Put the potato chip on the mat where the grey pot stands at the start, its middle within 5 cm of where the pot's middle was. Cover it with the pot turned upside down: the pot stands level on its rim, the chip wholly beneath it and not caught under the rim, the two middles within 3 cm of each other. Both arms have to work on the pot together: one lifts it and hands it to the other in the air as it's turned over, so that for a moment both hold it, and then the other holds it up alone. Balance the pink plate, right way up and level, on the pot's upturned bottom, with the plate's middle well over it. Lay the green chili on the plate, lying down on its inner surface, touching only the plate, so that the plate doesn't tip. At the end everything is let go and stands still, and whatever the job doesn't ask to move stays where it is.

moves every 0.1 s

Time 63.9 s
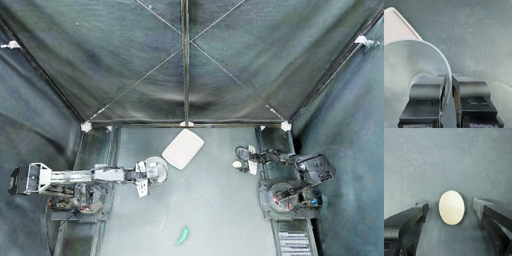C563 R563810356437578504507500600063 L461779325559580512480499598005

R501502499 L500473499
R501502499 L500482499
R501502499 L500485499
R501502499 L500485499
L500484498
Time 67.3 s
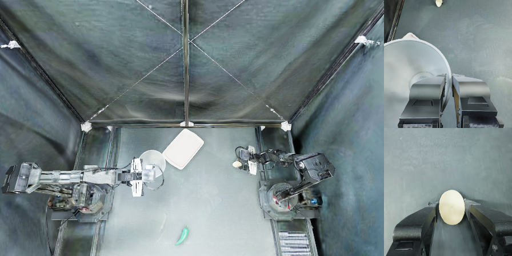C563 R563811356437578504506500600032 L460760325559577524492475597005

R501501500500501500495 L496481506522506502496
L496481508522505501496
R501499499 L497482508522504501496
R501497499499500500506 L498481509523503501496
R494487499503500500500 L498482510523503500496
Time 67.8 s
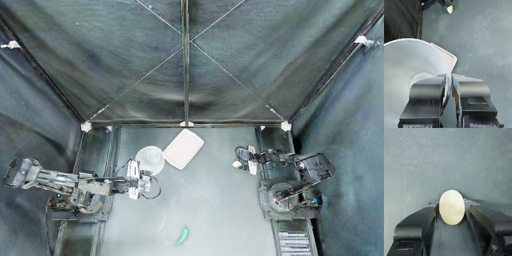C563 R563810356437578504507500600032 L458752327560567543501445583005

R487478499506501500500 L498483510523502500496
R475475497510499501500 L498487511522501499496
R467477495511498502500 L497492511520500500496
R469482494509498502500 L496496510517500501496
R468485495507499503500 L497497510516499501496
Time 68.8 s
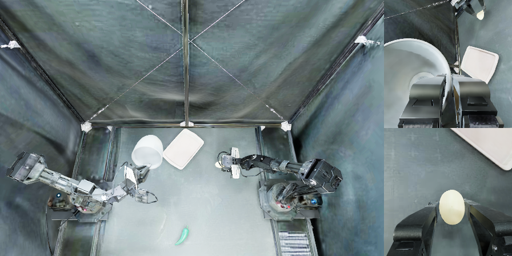C563 R535798352434573516502480598032 L458741333563537568502412547005

R468492498 L499502507512499501496
R468493497 L499501507512499500496
R464492499501502502500 L498501508514498500496
R457492496501501503500 L498500509516498500496
R467493497 L499501507512499501496
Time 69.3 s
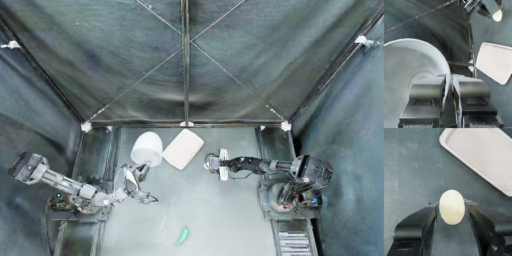C563 R521797349433572517502479598032 L458739335563524574501405530005

R467493497501502502500 L499501507512499501496
R463494497501503502500 L499501508514498501496
R456493495501504502500 L499501509516498500496
R467493496500503503500 L498502508512498500496
R467493496500503503500 L498501508511498501496
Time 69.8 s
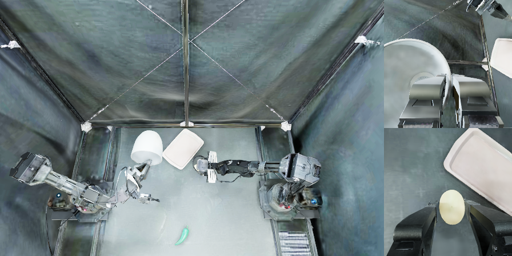C563 R507796347433572520506478597032 L458737337563511577500401514005

R462493498500505503500 L497501510511497501496
R455493495500505503500 L497501511513497500496
R466493495500504503500 L497502510510497500496
R467494496500505503500 L498503507507498501496
R462493497499506504500 L497504506505498501496
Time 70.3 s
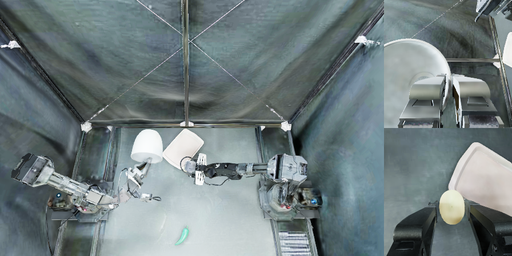C563 R493797345434572524514480597032 L458736339562502579500400502005

R455493495499507504500 L497504505504498501496
R466491495500505504500 L497504505503498500496
R466492495499506503500 L497504505
R461493496498508503500 L497505505
R455493494496510504500 L497505505
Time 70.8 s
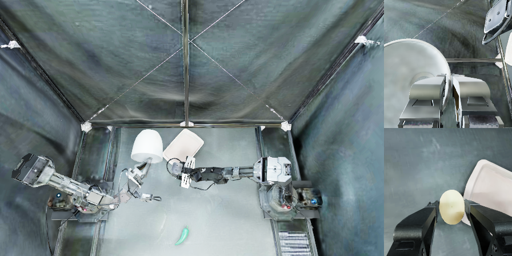C563 R478799343436571529524482595032 L458736339562500579500400500005

R467492494497507504500 L496505506
R467493494497508503500 L497504505
R462494496495512503500 L498503502
R461494494494512503500
R463495494493514503500
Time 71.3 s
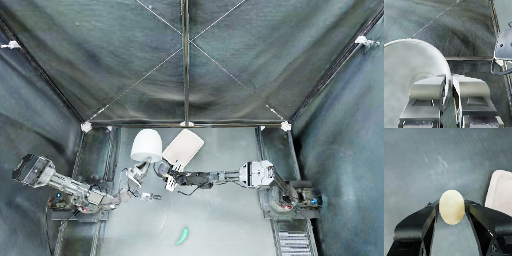C563 R464802341442574534540490591032 L458737340561499580500400499005

R465497494491516502500
R474500496490516501500
R481502496491514501500
R488502498495509502500
R491502499498504503500
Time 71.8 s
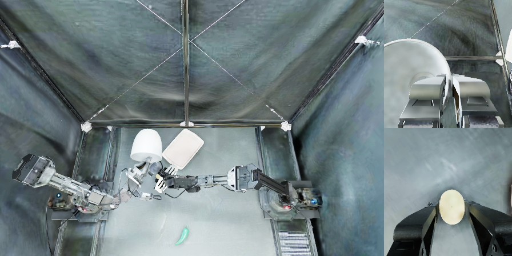C563 R458810339451580536556498583032 L457737340560499580501400498005

R492497499499501504500
R491492499500500504500
R493492499500500503520
R495492500500500503520
R498489498500500503513
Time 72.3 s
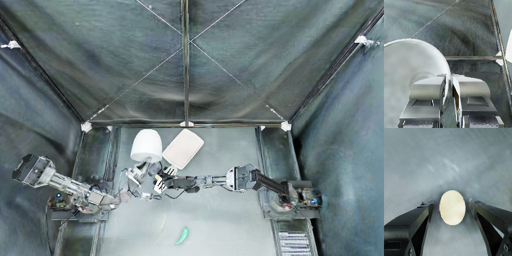C563 R456811339450579535556499583050 L457737340560499580501400498005

R501486497
R507476493499501503495
R512467489497500503495
R512459487491500508500
R508452489487501513500
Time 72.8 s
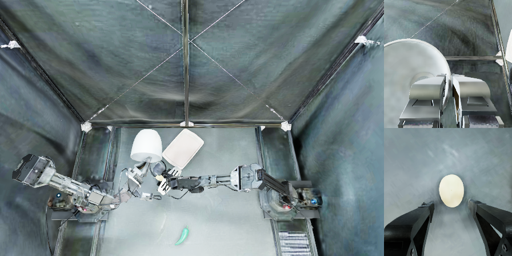C563 R462809334449581529557507582046 L457737340560499580501400498005

R505447493485502517500
R505446497484503519500
R505443498485504521500
R506442497485505522500
R505439494487506522500
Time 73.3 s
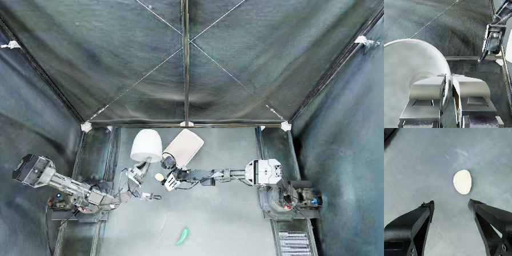C563 R466794330433573513556539574046 L457737340560499580501400498005

R505438494488506523500
R504437493490506523500
R504437494490508523500
R503451498494506517500
R503451496496505517500
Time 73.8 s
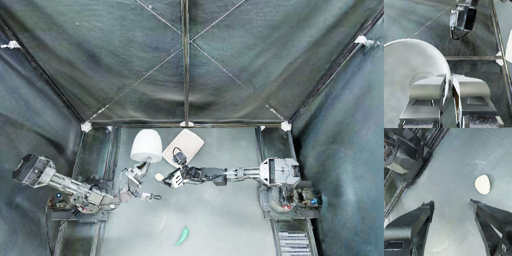C563 R468778327417556510549562561046 L457737340560499580501400498005

R503447492495506519500
R501452492496505517500
R501451492496505517500
R502447492496507518500
R502452494497505516500
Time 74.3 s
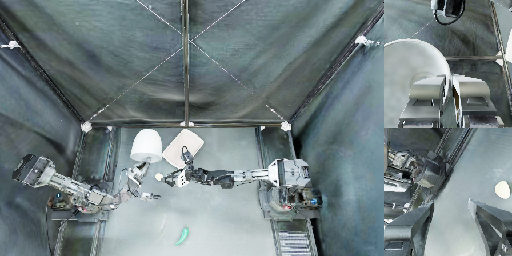C563 R469764325409538515540576551046 L457737340560499580501400498005

R502451493496506516500
R503447494496508517500
R502453494497507515500
R502451493496507515500
R502448495496509517500
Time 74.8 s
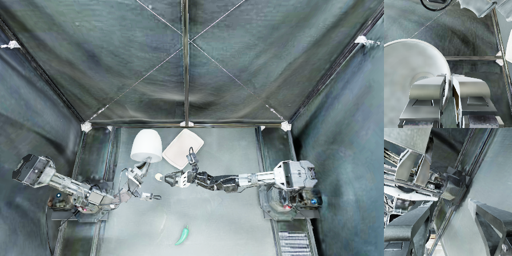C563 R469750322405523523531586541046 L457737340560499580501400498005

R502453496497507514500
R500448496496509515500
R499442498495511517500
R500449498496508514500
R499449498495509514500
